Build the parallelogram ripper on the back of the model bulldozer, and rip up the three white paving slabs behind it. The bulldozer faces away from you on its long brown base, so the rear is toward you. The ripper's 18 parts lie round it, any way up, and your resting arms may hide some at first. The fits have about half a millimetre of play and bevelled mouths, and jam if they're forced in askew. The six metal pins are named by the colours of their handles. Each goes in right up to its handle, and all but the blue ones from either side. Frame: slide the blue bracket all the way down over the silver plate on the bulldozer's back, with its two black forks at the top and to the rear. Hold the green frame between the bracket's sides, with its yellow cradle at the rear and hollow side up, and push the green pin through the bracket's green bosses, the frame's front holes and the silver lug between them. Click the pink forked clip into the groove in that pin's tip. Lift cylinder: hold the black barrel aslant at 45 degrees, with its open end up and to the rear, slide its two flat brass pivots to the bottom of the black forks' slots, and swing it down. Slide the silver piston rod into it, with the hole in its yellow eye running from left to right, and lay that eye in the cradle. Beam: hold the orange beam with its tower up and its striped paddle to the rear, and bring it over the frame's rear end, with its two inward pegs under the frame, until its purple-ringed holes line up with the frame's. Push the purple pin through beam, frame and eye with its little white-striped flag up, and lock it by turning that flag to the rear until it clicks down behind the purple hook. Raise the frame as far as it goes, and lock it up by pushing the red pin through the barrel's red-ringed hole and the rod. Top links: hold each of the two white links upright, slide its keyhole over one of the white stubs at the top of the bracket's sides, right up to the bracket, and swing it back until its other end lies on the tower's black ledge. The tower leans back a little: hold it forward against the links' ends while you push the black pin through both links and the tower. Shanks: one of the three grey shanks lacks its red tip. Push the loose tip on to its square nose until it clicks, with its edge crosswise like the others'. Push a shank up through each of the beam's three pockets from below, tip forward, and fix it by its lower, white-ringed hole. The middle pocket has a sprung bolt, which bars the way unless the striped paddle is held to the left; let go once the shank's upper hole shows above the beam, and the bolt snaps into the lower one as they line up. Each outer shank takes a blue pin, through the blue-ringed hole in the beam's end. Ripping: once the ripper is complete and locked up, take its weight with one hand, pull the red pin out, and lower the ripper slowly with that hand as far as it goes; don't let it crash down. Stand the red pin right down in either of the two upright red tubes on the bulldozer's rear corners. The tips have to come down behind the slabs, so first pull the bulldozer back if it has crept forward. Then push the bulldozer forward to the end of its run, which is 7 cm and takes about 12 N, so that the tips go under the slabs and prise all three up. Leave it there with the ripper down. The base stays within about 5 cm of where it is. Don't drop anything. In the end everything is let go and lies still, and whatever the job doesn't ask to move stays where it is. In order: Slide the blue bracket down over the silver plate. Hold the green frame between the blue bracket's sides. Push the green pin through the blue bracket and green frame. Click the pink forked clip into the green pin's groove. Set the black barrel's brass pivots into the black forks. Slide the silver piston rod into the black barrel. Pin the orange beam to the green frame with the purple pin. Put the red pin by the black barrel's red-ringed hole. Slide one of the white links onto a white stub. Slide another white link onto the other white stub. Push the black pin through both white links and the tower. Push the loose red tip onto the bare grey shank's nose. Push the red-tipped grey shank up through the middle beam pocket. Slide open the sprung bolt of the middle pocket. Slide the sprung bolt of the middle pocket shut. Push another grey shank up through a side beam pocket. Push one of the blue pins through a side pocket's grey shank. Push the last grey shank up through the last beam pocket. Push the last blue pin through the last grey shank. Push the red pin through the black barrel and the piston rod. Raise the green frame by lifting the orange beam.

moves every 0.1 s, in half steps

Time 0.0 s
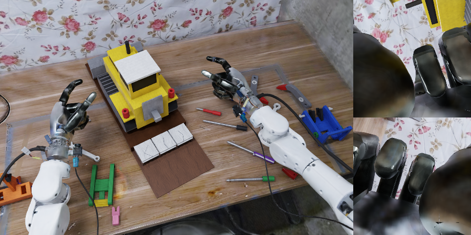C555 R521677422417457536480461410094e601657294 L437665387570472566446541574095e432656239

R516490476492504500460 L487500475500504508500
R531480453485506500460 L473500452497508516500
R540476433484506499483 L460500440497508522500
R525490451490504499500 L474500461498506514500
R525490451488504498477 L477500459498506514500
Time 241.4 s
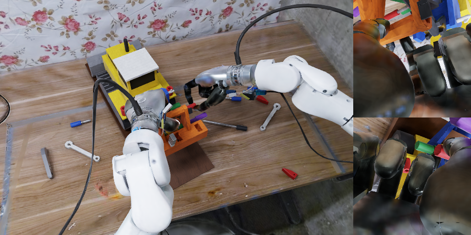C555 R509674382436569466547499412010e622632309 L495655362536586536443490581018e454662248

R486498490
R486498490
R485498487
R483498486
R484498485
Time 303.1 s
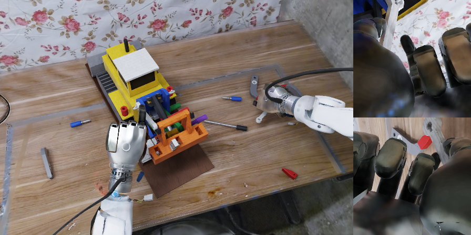C555 R577707404515595526574506434009e632637288 L475663364509537592486409538024e432656221

R444464497483506522493 L482486469493514523500
R455466503488504517493 L482484478496512520500
R456464505490504518493 L484486483496512520500
R447466496483506522493 L483490482492516525500
R456470499486504517493 L481488488496512520500
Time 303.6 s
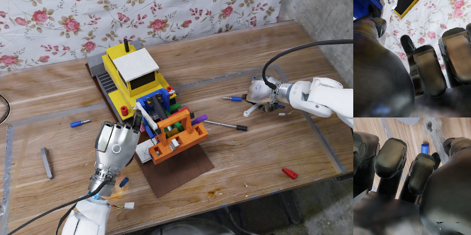C555 R564699402499599512570509430009e628639293 L471661359512544589507410543024e418644217

R456466505488506519493 L481486488496512520500
R446464498482506524493 L484488483493516523500
R456470501488504517493 L483486488495512522500
R455468503488506517493 L483486488495512522500
R444468493480506523493 L482486484492516525500
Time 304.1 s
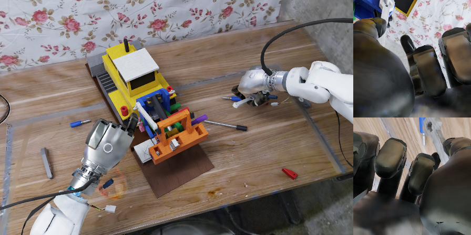C555 R553692401482598499565511425009e623641298 L467659355513551585528416546024e408631217

R454472499486504519493 L483486488496512520500
R456472501488506517493 L482484490496512520495
R443468495483506522493 L482488484493516523495
R451474495486504519493 L483484488496514520500e487460494
R454472500486506519493 L485482489497514522500e492466491
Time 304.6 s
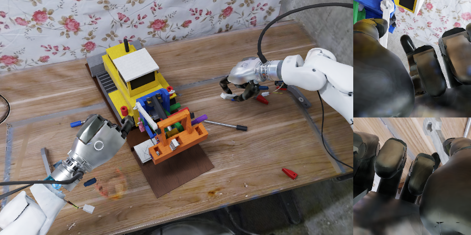C555 R541684400466593487560511421009e617642303 L463656352514558581549425545022e402616217

R445470496481508521493 L478488485494514525500
R453474496486504517493 L478490491496510520500
R451472495486504519493 L481488488494512519500
R444470493480506523493 L481492481492516525500e494460498
R453476496486504519493 L480488490495512522500e500484494
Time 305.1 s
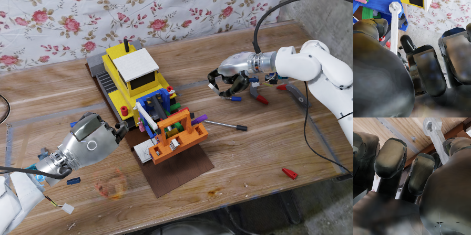C555 R529677398450583476555509417009e611644306 L459653348511564576567439542022e399604217

R451474495486504519493 L478488489495510517495
R444470493481506521493 L476488484493514523495
R451474495484506518493 L480488490496512520500e501502498
R451474495484506518493 L480484492496512520500e499502502
R442470492481506521493e474506509 L478482489495514524500
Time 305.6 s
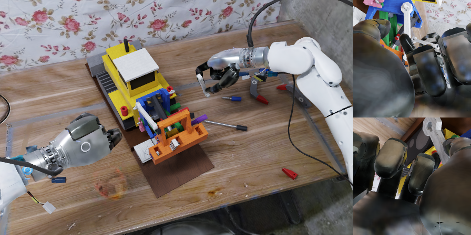C555 R517670396436570468549506413009e604646308 L455652344508570571581455536017e399603217

R452474493486504519493e481504507 L478478495499510518500
R456476495486504517493 L489486501500504508500e501518504
R454476494484504518493 L496496501e502542501
R452476493486504519493 L501494503
R470486495491502510493 L501492503
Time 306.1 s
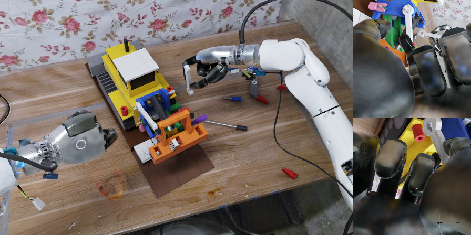C555 R507663395426556463546503411009e599648309 L453650344506571570585460534017e399605218

R476490497493502508493 Le506538502
R476488497493502510493 Le508550502
R474488496491502510493 L503494503
R480490498493504508493 L501496503
R484490499494502506493 Le511548505
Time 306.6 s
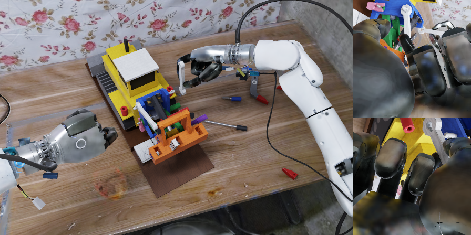C555 R502661394421548462544500410009e596649309 L453650344505571570585460534017e400610218

R484492497496502507493 Le515560507
R486492498494502506493 L501496503
R484492497494502506493 L499496504
R486494498
R492496500 L498504499e511536505
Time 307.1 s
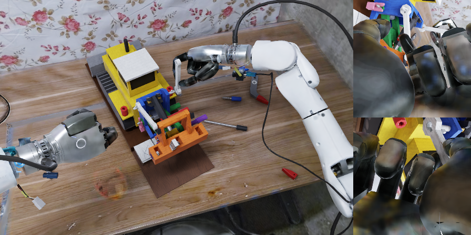C555 R499659394419544461543499410009e594650309 L453650344506571570585460534017e401616218

R496498499 L499504497e509532505
hold
hold
hold
hold
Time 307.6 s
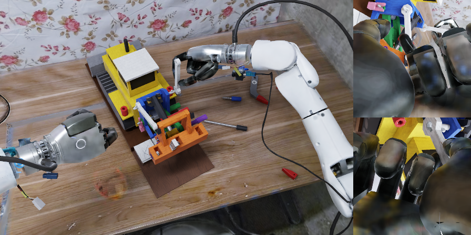C555 R499659394419543461543499410009e594650309 L453650344506571570585460534017e402619219

hold
hold
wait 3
R498500499
R496502499
hold
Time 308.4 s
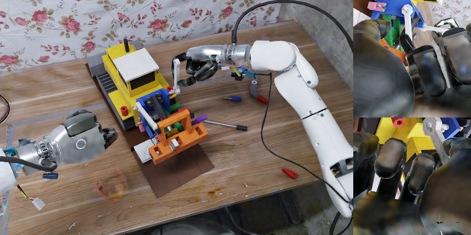C555 R498659394419543461543499410009e594650309 L453650344506571570585460534017e403620219

hold
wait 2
R496500499
R492500498
R489500495
R489500495
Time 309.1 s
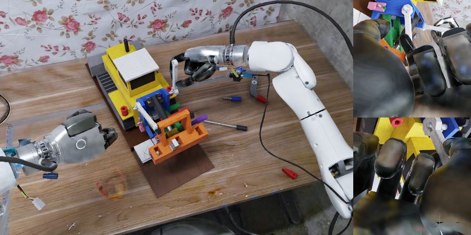C555 R497659393419543461543499410009e593650309 L453650344506571570585460534017e403620219

R490500493
R488498490
R500500500
R500500500
hold
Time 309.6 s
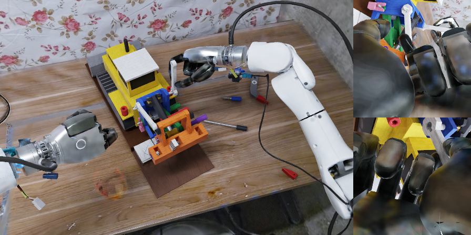C555 R496659393419543461543499410009e593650308 L453650344506571570585460534017e403620219

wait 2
R500500500
R497498495501502498493
R495498494
R494498492
R490502493
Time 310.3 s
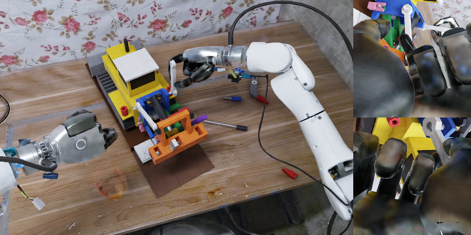C555 R496659392419544462542499409009e593651308 L453650344506571570585460534016e403620219

R487502494
R487502496
R489502496
R487500494
R491498489
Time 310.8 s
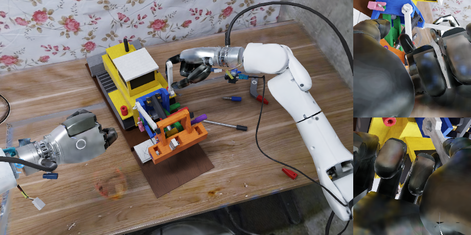C555 R494659392419544462542499409009e592651308 L453650344506571570585460534016e403620219

R493498489
R496498492
R496498492
R496500492
R500500500
hold
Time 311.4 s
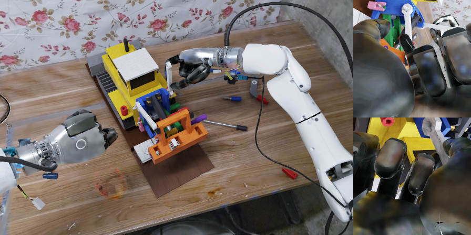C555 R493659391419544462542499409009e592651307 L453650344506571570585460534016e403620219

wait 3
R498500499
R497500497
R495500496
R493500496
R495500496
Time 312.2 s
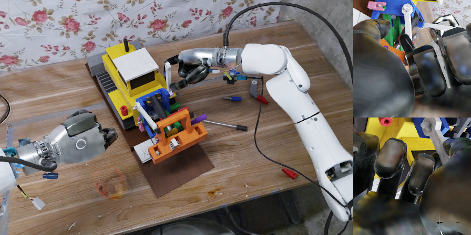C555 R493659391419544462542499409009e592651307 L453650344506571570585460534016e403620219

R497500497
hold
hold
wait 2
R501500496512498510493
R504502493521496519493
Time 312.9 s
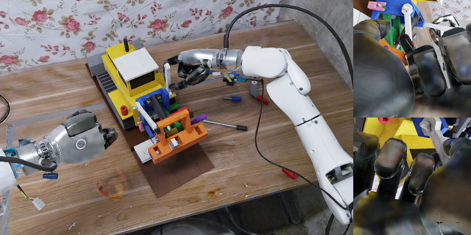C555 R492659390418543463543506410009e592652305 L453650344506571570585460534016e403620219

R508504488526498523493
R508506488529500521493
R509506486530500520493
R510508486530500520493
R510508486530500520493
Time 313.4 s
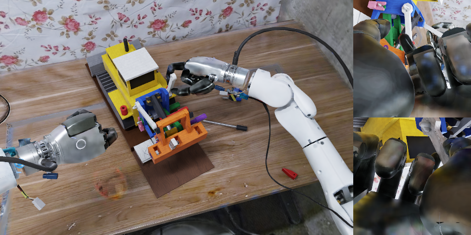C555 R494659388411536474540537416009e596657296 L453650344506571570585460534016e403620219

R510508486530500518493
R508510488530500518493
R508510488528500519493
R507510490528498519493
R507510490528498519493
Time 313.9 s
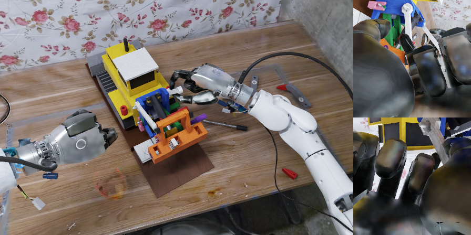C555 R495661385405527483531564430009e596658293 L453650344506571570585460534016e403620219

R507510490528498519493
R507512492530498520493
R506508495517498512493
hold
hold
